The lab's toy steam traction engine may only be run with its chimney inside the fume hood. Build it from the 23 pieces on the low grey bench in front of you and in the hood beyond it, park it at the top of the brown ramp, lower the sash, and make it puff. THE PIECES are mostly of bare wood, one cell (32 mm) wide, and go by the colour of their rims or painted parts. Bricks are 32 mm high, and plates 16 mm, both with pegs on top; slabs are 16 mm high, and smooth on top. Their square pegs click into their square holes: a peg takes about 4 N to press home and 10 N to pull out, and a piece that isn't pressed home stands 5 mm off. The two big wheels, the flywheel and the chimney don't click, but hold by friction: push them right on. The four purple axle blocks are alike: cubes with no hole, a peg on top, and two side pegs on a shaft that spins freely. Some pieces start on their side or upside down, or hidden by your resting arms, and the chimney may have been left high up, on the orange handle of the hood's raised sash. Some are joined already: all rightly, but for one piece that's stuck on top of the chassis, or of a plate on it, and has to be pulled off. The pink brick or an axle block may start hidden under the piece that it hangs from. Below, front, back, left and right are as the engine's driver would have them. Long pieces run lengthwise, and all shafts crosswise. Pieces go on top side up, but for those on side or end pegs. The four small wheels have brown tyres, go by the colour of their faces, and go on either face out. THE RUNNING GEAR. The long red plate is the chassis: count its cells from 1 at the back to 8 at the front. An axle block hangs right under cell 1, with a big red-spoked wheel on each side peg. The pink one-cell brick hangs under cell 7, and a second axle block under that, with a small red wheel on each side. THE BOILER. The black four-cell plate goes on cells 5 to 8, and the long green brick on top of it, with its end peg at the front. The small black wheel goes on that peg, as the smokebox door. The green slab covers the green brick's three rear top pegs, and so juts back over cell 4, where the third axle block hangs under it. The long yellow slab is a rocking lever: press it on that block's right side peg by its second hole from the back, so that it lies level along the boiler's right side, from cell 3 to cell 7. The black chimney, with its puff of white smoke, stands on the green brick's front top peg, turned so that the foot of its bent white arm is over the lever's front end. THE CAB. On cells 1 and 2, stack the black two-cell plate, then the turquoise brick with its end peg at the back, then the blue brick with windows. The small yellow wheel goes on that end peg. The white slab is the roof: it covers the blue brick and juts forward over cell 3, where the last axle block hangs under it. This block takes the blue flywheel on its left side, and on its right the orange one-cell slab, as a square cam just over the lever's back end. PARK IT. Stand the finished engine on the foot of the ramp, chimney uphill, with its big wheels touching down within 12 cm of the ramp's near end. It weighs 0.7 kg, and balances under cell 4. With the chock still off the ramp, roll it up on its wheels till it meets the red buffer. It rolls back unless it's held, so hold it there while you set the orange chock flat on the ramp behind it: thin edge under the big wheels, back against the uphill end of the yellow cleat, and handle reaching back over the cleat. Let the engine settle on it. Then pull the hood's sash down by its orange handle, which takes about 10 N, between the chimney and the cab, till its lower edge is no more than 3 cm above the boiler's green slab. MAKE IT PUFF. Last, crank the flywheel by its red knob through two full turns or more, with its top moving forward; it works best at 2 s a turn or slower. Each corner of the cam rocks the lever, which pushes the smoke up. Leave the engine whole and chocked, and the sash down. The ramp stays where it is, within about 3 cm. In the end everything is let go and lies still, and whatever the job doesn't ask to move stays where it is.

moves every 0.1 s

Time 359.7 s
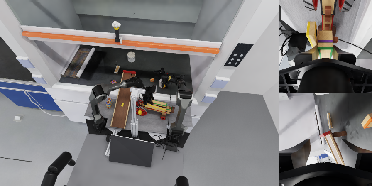C554 R535744472420526554516596476053 L528749405555582481521508597031

L504495503504499497490
L503494503503499497490
L503494503503499497490
L503494504504500497490
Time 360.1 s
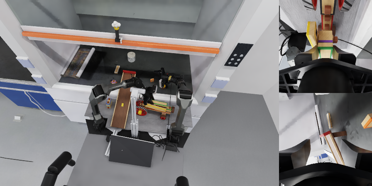C554 R535744472420526554516596476053 L529749405555581482521507597031

L502494503503500497490
L501495502502500498490
L500496501
L500496501
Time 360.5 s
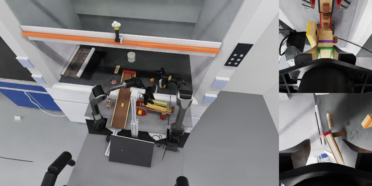C554 R535744472420526554516596476053 L529749406556581483521506598031

L499497500
L499498500
L500499500
hold
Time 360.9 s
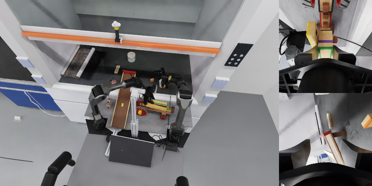C554 R535744472420526554516596476053 L529748406557581484521505598031

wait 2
L501503499500500501490
L501505498
L501505498
L501504499
L502505500
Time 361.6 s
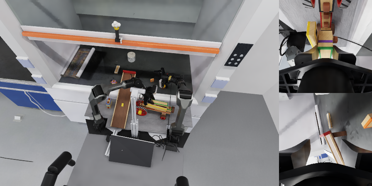C554 R535744472420526554516596476053 L529748405557581484522504598031

L503507500
L504509500
L504510500
L504512499
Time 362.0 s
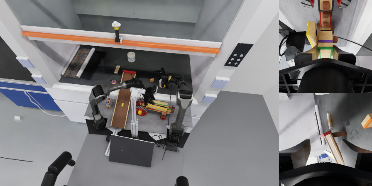C554 R535744472420526554516596476053 L530749405557581484522504598031

L504511499
L503509499
L502507500
L501506500
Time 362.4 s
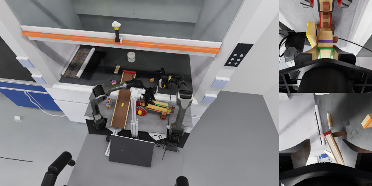C554 R535744472420526554516596476053 L531750405557581485521504598031

L501506500
L501505500
L501503500
hold
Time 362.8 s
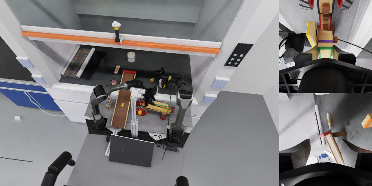C554 R535744472420526554516596476053 L531752405556581484521504598031

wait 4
L500500500
L500501500
L501502500
L501502500
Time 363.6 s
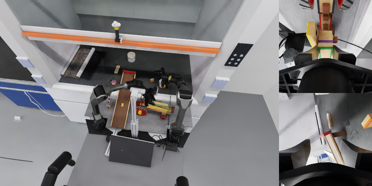C554 R535744472420526554516596476053 L531752405556581484521505598031

L501502499
L501502499
L501502499
L501502499
L501502499
L501503499
L501504499
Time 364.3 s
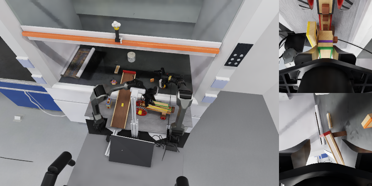C554 R535744472420526554516596476053 L532753405557581484521505598031

L500504499
L500505499
L499506499
L499507499
